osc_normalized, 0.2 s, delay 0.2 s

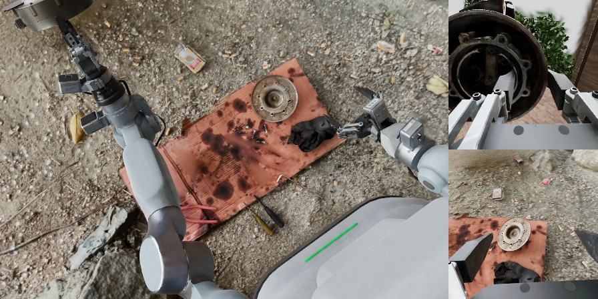R 308 -220 255, 82 10 -56, 12 -99 1, 101. L 737 206 508, 72 -8 69, -69 8 72, 40. Camera 281 149 1283, 9 -7 -99, -58 -81 0

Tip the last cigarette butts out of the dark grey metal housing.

[0.000, 0.000, 0.000, 0.000, 0.000, 0.000, -1.00, 0.016, -0.001, -0.082, 0.005, 0.047, 0.000, 1.00]
